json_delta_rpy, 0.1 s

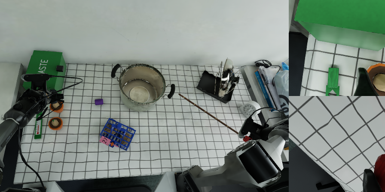R 132 -595 135, 6 -15 -99, 75 -64 14, 30. L 376 271 133, 51 14 -85, 11 -99 -10, 40. Camera -1 12 864, 44 -19 -88, -10 -98 16

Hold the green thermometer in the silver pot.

{"right": {"grip": 0.00}, "left": {"position": {"x": -3.3, "y": 9.7, "z": -6.2}, "rotation": {"roll": -0.9, "pitch": 1.2, "yaw": 0.2}}}
